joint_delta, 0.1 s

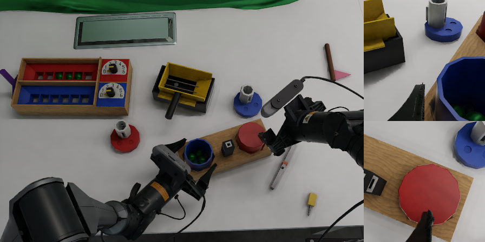R joints 12 74 -42 18 35 -35, 279 -181 128, 40 29 -87, 62 -79 2, 83. L joints -59 105 -21 -20 -61 5, 234 -1 72, 68 -64 -35, -69 -72 -2, 86. Camera -13 15 858, 39 2 -92, -4 -100 -4

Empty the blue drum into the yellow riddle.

R500500500500500500501 L503515488501492490501
